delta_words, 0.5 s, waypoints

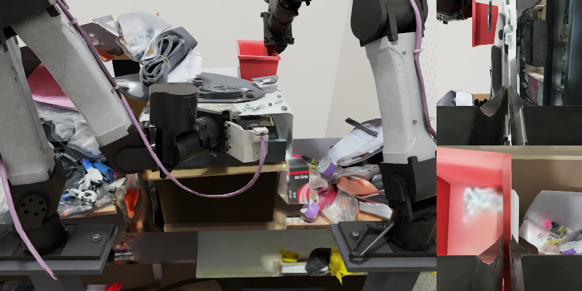R 148 226 909, -9 67 73, 100 6 6, 4. L 5 271 591, 61 9 79, 3 99 -13, 3. Camera 1584, -1 50 87, 100 1 0

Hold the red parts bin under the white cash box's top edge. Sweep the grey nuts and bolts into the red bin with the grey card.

R left 4 up 59 away 10 tipaway 6 ccw 2 tipleft 3 close 4 L right 1 up 18 tipnear 5 ccw 2 tipright 7 close 3
